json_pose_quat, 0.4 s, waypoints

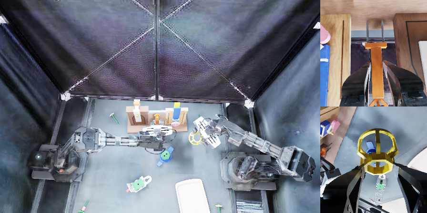R 116 -215 218, 6 27 -96, -77 -60 -22, 43. L 229 -9 132, 73 6 -68, -10 99 -2, 17. Camera -240 -37 1267, 44 1 -90, 4 -100 1
{"right": {"position": [0.116, -0.215, 0.218], "rotation": [0.139, -0.895, 0.423, 0.030], "gripper": 0.043}, "left": {"position": [0.229, -0.009, 0.132], "rotation": [0.401, -0.049, 0.915, 0.012], "gripper": 0.017}}

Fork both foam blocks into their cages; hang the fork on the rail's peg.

{"right": {"rotation": [0.141, -0.895, 0.423, 0.030], "gripper": 0.000}, "left": {"position": [0.231, -0.010, 0.124], "rotation": [0.401, -0.044, 0.915, 0.013], "gripper": 0.000}}
